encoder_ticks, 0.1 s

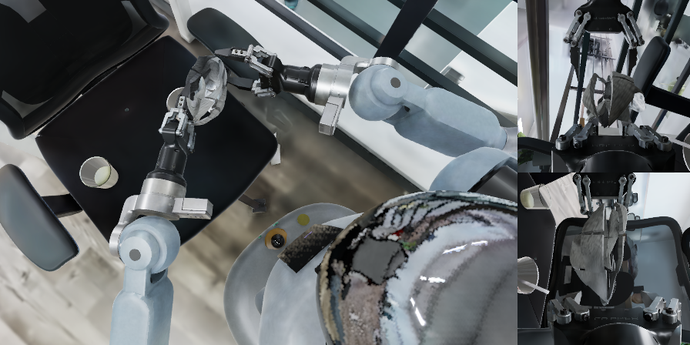R joints -76 43 31 137 -38 0 -22, 452 -108 743, 81 58 -14, 17 1 99, 84. L joints 50 -49 -2 -130 41 2 25, 453 -29 734, 66 -74 -12, -17 0 -98, 28. Camera 138 57 1385, 16 -13 -98, -63 -78 0
1184,2534,2401,3602,1618,2051,1801,84,2619,1489,2026,574,2515,2067,2329,28

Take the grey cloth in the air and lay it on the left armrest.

1165,2529,2422,3602,1627,2062,1806,85,2619,1489,2026,574,2515,2067,2329,23
